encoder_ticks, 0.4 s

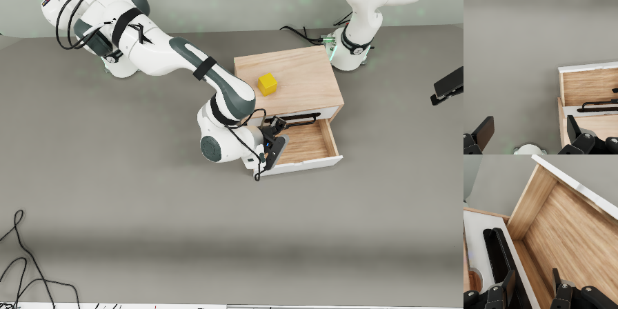R joints 41 57 9 -62 49 121 -29, 437 184 145, -41 64 -64, 58 -36 -73, 48. L joints -1 0 -4 -86 1 82 -9, 525 478 486, -8 2 -100, 5 -100 -3, 89. Camera 797 34 930, -34 -4 -94, 0 100 -4
2513,2691,2148,1340,2608,3421,1715,48,2037,2048,1998,1068,2059,2976,1950,89

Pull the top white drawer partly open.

2499,2693,2151,1299,2629,3447,1699,48,2037,2048,1998,1068,2059,2976,1950,88
